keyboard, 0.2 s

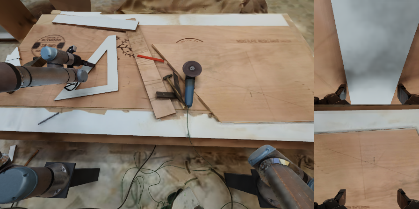R 622 347 265, 3 89 46, -100 0 6, 87. L -537 744 708, 22 82 53, -92 0 38, 88. Camera 754, -2 90 43, 100 3 0

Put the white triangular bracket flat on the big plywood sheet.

L> x1
